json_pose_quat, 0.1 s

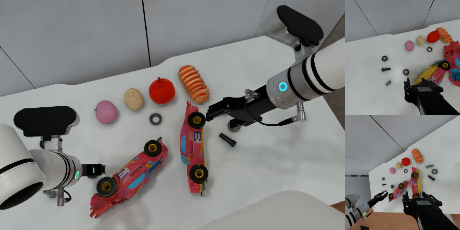R 321 -116 260, 22 44 -87, -27 -83 -49, 57. L 334 192 137, 26 -4 -96, -22 -97 -2, 50. Camera 122 48 748, 43 -12 -89, -28 -96 0
{"right": {"position": [0.321, -0.116, 0.260], "rotation": [0.244, -0.954, 0.158, -0.074], "gripper": 0.057}, "left": {"position": [0.334, 0.192, 0.137], "rotation": [0.007, 0.984, -0.112, 0.135], "gripper": 0.050}}

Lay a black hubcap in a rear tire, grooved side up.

{"right": {"rotation": [0.245, -0.954, 0.158, -0.074], "gripper": 0.058}, "left": {"position": [0.349, 0.200, 0.116], "rotation": [0.002, 0.990, -0.038, 0.132]}}
